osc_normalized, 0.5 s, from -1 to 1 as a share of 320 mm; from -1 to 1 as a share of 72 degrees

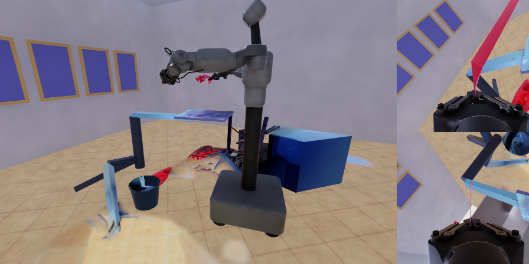R 475 -452 265, 71 64 -31, -67 46 -58, 2. L 501 533 272, 67 -68 -31, -68 -38 -63, 3. Camera -22 1561 311, 28 -92 -29, -96 -29 -2

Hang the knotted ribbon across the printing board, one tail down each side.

[-0.004, 0.021, 0.003, 0.000, -0.002, 0.012, 1.00, -0.002, -0.019, -0.001, 0.001, 0.000, -0.009, 1.00]
